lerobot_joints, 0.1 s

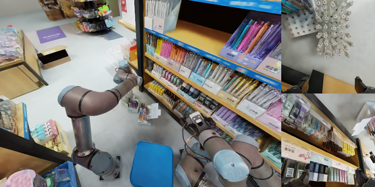R joints 127 -164 136 -113 -128 24, 150 -230 423, 86 -12 -50, 11 99 -5, 88. L joints 64 -65 88 -127 -92 7, 688 108 180, 22 -15 -96, 54 84 0, 87. Camera -129 68 966, 65 -4 -76, -9 -100 -3
{"right_j1.pos": 127.1, "right_j2.pos": -163.8, "right_j3.pos": 136.0, "right_j4.pos": -112.8, "right_j5.pos": -127.9, "right_j6.pos": 24.5, "right_grip.pos": 100, "left_j1.pos": 63.7, "left_j2.pos": -65.2, "left_j3.pos": 87.9, "left_j4.pos": -127.3, "left_j5.pos": -91.7, "left_j6.pos": 7.3, "left_grip.pos": 99}

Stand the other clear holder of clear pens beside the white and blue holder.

{"right_j1.pos": 127.1, "right_j2.pos": -163.8, "right_j3.pos": 136.0, "right_j4.pos": -112.8, "right_j5.pos": -127.9, "right_j6.pos": 24.5, "right_grip.pos": 100, "left_j1.pos": 63.7, "left_j2.pos": -64.5, "left_j3.pos": 90.1, "left_j4.pos": -130.2, "left_j5.pos": -91.7, "left_j6.pos": 7.4, "left_grip.pos": 100}
